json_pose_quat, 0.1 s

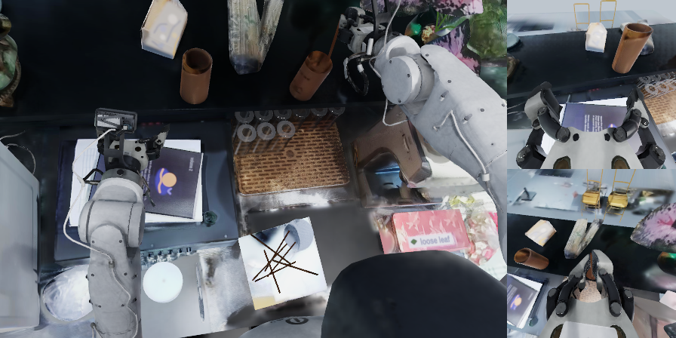R 691 -196 474, 88 16 -45, 18 -98 0, 3. L 561 236 295, 95 -16 -27, -16 -99 2, 120. Camera 163 188 1072, 33 -23 -92, -13 -97 20
{"right": {"position": [0.691, -0.196, 0.474], "rotation": [0.047, -0.848, -0.079, -0.522], "gripper": 0.003}, "left": {"position": [0.561, 0.236, 0.295], "rotation": [0.057, 0.796, -0.058, 0.599], "gripper": 0.120}}

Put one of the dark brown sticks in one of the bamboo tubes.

{"right": {"position": [0.703, -0.195, 0.471], "rotation": [0.049, -0.836, -0.077, -0.541], "gripper": 0.000}}
